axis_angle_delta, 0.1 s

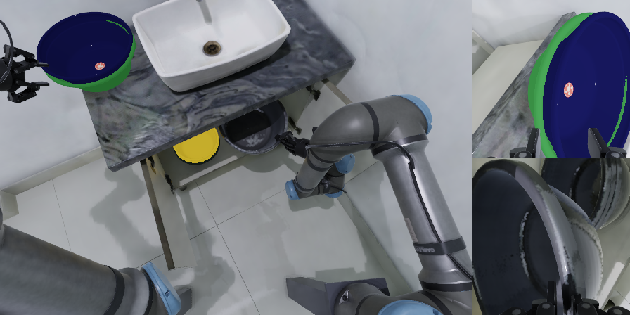R 627 -223 -235, 62 58 -52, -35 -39 -85, 14. L 690 498 176, 62 -26 -74, 67 -31 68, 47. Camera 155 4 752, 38 -4 -93, -9 -100 0

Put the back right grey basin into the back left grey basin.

right position: 2.4 0.2 -1.0; rotation: -0.16 0.58 -0.80 3.6; gripper: 0.0
left position: 0.0 0.0 0.0; gripper: 4.8
